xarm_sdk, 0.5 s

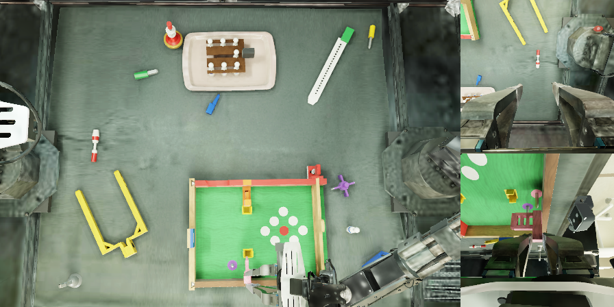R -225 -56 95, -1 65 -76, -100 -1 1, 13. L 1 294 339, 0 0 -100, 0 100 0, 36. Camera -116 -4 858, 18 -2 -98, 0 -100 2
right.set_servo_cartesian([-225.4, -56.3, 95.2, 179.5, 40.7, -90.0])
right.set_gripper_position(222)
left.set_servo_cartesian([1.3, 293.7, 338.8, -180.0, 0.2, -179.9])
left.set_gripper_position(610)

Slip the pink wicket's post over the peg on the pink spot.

right.set_servo_cartesian([-224.0, -64.1, 84.3, 180.6, 43.0, -89.3])
right.set_gripper_position(0)
left.set_servo_cartesian([1.4, 293.7, 338.7, -180.0, 0.1, -179.9])
left.set_gripper_position(612)
